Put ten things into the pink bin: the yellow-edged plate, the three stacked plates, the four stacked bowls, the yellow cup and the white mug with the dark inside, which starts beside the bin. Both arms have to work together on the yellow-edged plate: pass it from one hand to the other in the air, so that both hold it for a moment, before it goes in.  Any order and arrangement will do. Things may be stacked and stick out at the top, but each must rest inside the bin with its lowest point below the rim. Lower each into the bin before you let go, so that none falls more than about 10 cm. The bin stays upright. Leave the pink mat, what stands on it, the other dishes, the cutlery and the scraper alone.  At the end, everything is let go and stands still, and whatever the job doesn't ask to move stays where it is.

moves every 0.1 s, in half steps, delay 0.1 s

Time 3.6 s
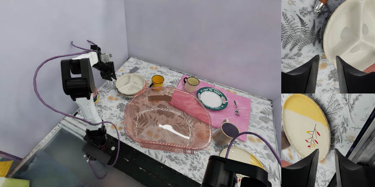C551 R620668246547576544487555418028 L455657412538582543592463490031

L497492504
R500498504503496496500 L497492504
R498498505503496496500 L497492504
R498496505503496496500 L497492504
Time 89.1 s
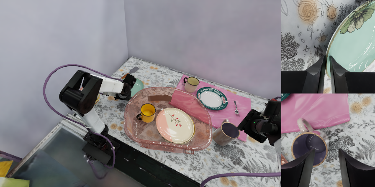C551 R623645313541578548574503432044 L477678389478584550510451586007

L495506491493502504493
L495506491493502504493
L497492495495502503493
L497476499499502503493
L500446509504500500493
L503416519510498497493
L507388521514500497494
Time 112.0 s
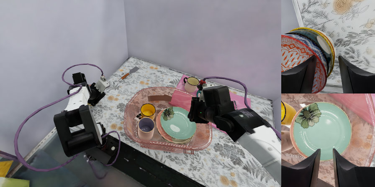C551 R561632326497574568600508497021 L431664373513580559572533439041

R608520447482534492500
R594522452482530492500
R589522450480528493500
R591520449480528493500
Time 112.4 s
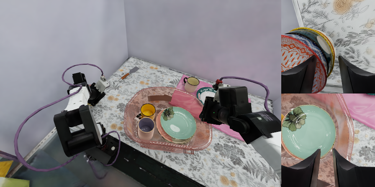C551 R573629324505573568598508484021 L431664373513580559572533439041

R604514449481532494500
R586512454484526495500
R580504455486524496500
R578498456486522496500
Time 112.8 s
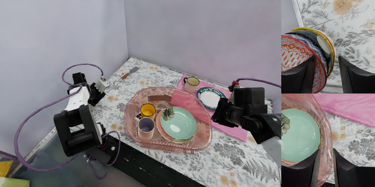C551 R586628321515575565595507470021 L431664373513580558572533439041

R591492453487526498500
R575496458487522498500
R569496456487520498500
R569498456487520500500
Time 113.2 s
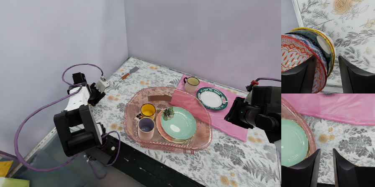C551 R598625319524574563590506458021 L431664373513580558572533439041

R585496455487524500500
R569500459487520500500
R565510460485520501500
R566520462484520504500
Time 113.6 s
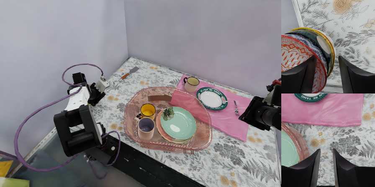C551 R610620315533572561584506446021 L431664373513580558572533439041

R577524461484524504500
R579530462484524504500
R563532466487520505500
R551532473487514505500
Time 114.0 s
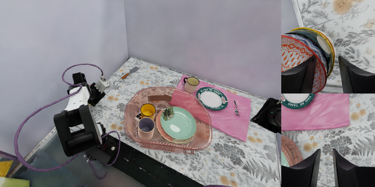C551 R621621312540573555577506437021 L431664373513580558572533439041

R542530477490512503500
R536528483490510503500
R528528485490508503500
R524530485490508503500
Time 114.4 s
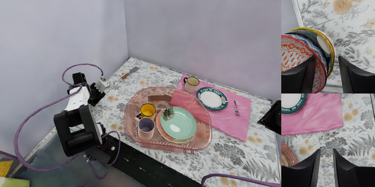C551 R627621311543573553574506432021 L431664373513580558572533439041

R521532484491506505500
R520534482491506505500
R522538481489508506500
R519542481488506507500
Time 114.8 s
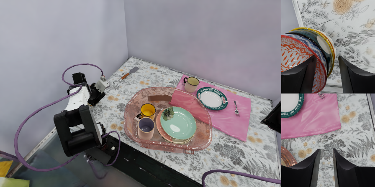C551 R630621310545572553572506431021 L431664373513580558572533439041

R513544482486506508500
R507544483486504508500
R502542483486502508500
R502540483488502507500
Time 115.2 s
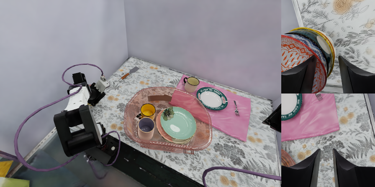C551 R631621311546572553571507430021 L431664373513580558572533439041

R501540481486502508500
R501540481486502508500
R500542479486502508500
R500542479486502508500
R500542479486502508500
R500542479486502508500
R500542479486502508500
R499538482488502507500
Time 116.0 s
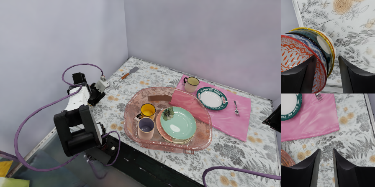C551 R632623310545573552570506429021 L431664373513580558572533439041

R498528488489502506500
R497516490493500504500
R496510493495500503500
R496508493
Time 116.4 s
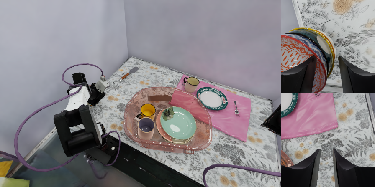C551 R632625309545575550570505429021 L431664373513580558572533439041

R496508493
R496508493
R496508493
R496508493
R496508493
R496506493
R497504495
hold
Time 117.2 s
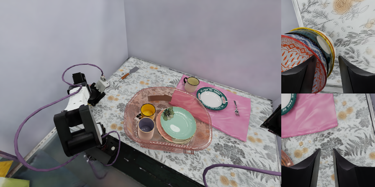C551 R631626309544576548570505429021 L431664373513580558572533439041

hold
hold
hold
L499500498500500500460
L499500498500500500460
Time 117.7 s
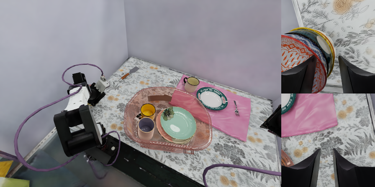C551 R631626308544576548570505429021 L431664373513580558572533439029

L500500500500500500471
L503504496497500499475
L503504496497500499475
L501504497497500499475
L500488500500500500490
L497472504
L494440510506500503490
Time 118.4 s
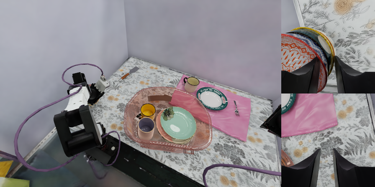C551 R631626308544576548570505429021 L431664373513580559572533439025

L491410516512502505490
L488384525519502510490
L488368533525504514478
L499360532532510517480
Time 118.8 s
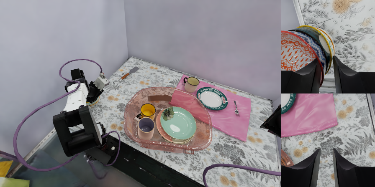C551 R631626308544576548570505429021 L432658371514582555573529438020

L508350532541514521480
L529356521545518525480
L543366509546522527490
L541384505543518525490
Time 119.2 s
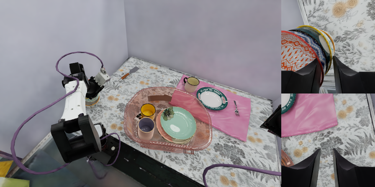C551 R631626308544576548570505429021 L438646370516579559566536434020

L541392501542516523490
L539392502544514522490
L539390504546512523490
L546382505550512521490
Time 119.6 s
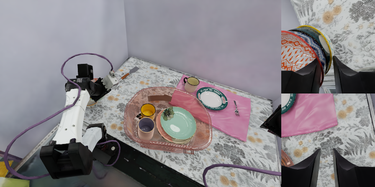C551 R631626308544576548570505429021 L448642363521578560554542427020

L546378505551510518490
L541378510551506515490
L541376510551502511490
L540378510552496508490
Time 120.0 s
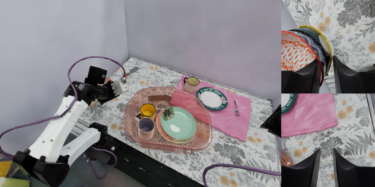C551 R631626308544576548570505429021 L460637357526576560536550421020

L536380512550492505490
L541380512550490500490
L543384513547488495490
L542392514545484494490
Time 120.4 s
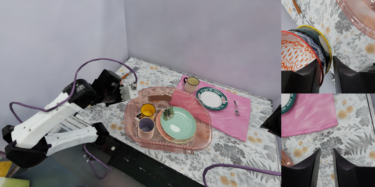C551 R631626308544576548570505429021 L471630351529573562521558422020

L550396512540486490490
L553400510536486487490
L551402511535486488490
L558408507532488487490
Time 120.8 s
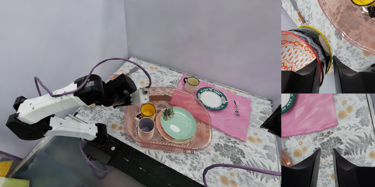C551 R631626308544576548570505429021 L482626346531572562513561422020

L562412505529492487490
L563416503526494486490
L565416503524494485490
L570420503522496486490
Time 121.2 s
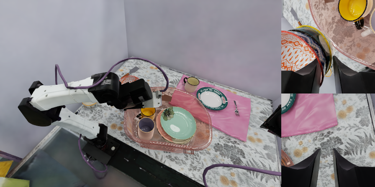C551 R631626308544576548570505429021 L494623340533574559508560420020

L573424504520496487490
L549430515522494486490
L551434511517496486490
L556438506512500484490
